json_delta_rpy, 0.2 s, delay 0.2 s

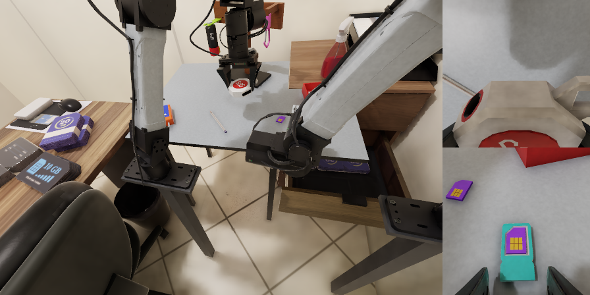R 172 -40 16, 84 -8 -54, -9 -100 1, 43. L 301 148 105, -19 -5 -98, -5 -100 6, 72. Camera -241 4 438, 62 29 -73, 28 -95 -14

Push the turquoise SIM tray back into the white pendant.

{"right": {"position": {"x": 2.4, "y": -0.3, "z": -5.5}, "grip": 0.45}, "left": {"grip": 0.31}}
